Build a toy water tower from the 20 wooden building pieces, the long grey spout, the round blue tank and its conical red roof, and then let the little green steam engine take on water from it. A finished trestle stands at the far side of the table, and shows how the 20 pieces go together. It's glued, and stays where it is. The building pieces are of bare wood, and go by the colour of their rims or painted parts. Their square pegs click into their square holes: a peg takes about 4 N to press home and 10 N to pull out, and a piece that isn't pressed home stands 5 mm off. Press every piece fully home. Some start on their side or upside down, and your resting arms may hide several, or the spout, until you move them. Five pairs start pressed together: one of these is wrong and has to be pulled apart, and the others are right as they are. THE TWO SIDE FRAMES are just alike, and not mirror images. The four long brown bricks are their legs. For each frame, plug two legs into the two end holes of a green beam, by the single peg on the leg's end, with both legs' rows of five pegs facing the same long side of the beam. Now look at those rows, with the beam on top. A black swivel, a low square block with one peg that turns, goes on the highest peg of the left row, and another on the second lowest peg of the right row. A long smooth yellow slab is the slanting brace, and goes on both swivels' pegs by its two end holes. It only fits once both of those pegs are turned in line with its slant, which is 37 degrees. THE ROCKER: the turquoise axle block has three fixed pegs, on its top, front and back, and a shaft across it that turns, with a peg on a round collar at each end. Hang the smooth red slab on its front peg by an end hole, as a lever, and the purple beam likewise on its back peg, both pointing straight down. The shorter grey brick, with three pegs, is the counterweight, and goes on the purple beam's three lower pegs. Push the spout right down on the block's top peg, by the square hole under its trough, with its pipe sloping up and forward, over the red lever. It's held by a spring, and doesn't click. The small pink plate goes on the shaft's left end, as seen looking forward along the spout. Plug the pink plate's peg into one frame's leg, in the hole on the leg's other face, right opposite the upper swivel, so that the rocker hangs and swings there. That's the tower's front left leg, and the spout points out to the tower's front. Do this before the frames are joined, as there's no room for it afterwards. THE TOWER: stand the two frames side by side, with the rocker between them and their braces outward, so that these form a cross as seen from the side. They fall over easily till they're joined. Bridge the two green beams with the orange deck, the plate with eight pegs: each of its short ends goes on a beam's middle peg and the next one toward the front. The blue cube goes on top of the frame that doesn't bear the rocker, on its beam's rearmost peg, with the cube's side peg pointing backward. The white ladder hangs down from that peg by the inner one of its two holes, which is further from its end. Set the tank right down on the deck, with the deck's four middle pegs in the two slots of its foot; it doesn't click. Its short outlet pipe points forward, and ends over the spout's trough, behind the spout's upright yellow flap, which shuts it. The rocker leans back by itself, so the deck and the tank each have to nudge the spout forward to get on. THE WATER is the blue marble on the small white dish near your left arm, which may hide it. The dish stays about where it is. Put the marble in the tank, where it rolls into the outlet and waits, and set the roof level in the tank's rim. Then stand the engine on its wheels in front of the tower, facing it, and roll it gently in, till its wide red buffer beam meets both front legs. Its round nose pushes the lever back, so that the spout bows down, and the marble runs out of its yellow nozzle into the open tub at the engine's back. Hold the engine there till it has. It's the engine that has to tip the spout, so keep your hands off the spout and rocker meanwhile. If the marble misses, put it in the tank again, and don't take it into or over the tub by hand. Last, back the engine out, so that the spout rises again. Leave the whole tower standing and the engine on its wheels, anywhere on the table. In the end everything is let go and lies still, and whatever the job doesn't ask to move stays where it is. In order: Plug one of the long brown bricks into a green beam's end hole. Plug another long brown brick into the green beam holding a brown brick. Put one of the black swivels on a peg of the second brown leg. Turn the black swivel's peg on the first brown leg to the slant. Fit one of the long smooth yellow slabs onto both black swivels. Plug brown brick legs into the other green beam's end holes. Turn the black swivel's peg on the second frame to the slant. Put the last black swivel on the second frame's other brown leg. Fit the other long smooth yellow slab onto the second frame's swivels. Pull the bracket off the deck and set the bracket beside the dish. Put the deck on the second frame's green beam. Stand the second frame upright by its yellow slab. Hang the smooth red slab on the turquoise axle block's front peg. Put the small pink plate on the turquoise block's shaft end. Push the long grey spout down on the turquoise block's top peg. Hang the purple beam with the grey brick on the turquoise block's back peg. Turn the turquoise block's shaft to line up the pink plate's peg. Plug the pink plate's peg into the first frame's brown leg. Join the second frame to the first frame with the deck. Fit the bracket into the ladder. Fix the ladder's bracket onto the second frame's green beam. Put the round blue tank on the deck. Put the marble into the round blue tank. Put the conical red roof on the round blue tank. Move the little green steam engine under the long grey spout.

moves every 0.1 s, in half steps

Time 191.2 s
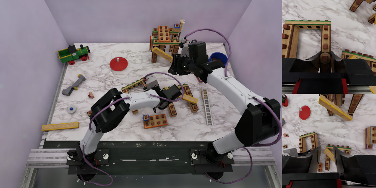C561 R543668381461564566592525530045 L515701365471556577589486544031

L453528476494498534490
L453528476494498534490
L454526475492498533490
L456520476492498531490
L458512480491498525490
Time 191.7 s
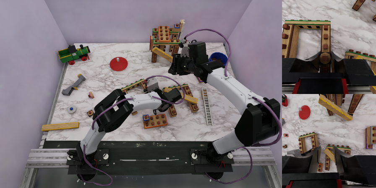C561 R543668381461564566592525530045 L514704364466553578589492544031

L463504483491498521490
L471500486492500516490
L476498489493500514490
L484496492495502511490
L489496495497502508490
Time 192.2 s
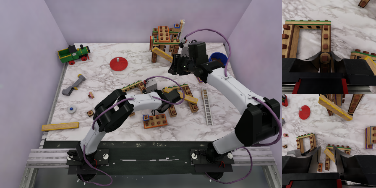C561 R543668381461564566592525530045 L510705362462553576589499545031

L496496499
L499496502
L499496502
L499496502
L499496502
L499496502
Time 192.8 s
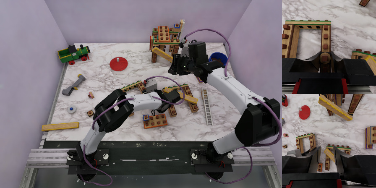C561 R543668381461564566592525530045 L510705362462553576590501545031

L501496503
L499496502
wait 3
L500504500
L503510499503498499490
L503514499
